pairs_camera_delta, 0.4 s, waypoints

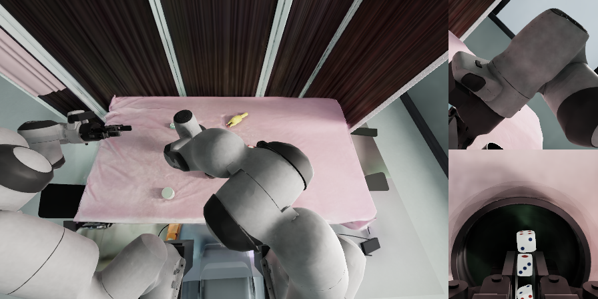R -149 17 930, 0 42 91, 91 -38 18, 9. L -404 -76 712, 100 -5 1, 3 34 -94, 85. Camera 877, 0 -42 -91

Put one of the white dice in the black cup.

R: position x=+16 y=-16 z=-80 rotation rx=-0.3 ry=-0.2 rz=-0.7 grip=-9 | L: position x=+0 y=+0 z=+0 grip=-1
